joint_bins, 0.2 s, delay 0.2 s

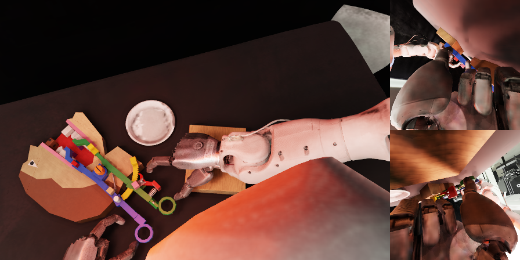R joints 70 -29 -19 88 -99 -27 -2, 362 64 56, -9 61 -79, -89 -40 -21, 79, tips -66 -47 199, -64 -141 200, -28 -77 96, -8 -81 89, 9 -88 81. L joints 3 -77 34 106 -76 -38 21, 279 196 46, 17 -81 -56, 96 26 -7, 48, tips -58 64 197, -56 122 198, -29 79 95, -10 81 92, 9 87 82. Camera 186 62 801, 34 -14 -93, -37 -93 0

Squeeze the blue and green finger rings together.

127 128 128 131 126 127 121 220 128 128 128 128 128 128 128 128 128 128 128 128 128 128 128 128 128 128 128 128 128 128 131 128 128 128 128 128 128 128 128 128 128 128 128 128 128 128
